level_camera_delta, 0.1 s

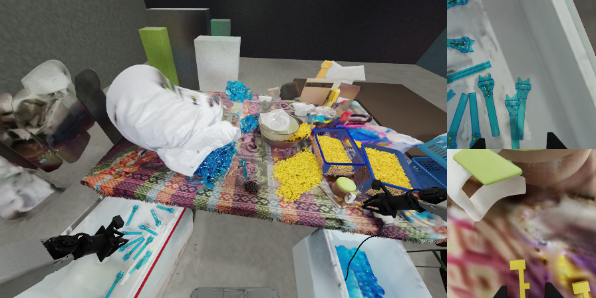R 652 680 292, -40 87 29, 76 14 64, 21. L -422 714 165, 31 88 35, 75 0 -66, 35. Base. Camera 715, 0 72 69, 100 0 0

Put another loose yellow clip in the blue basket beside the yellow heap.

R498505501500500500501 L500500500500500500501 B500500500
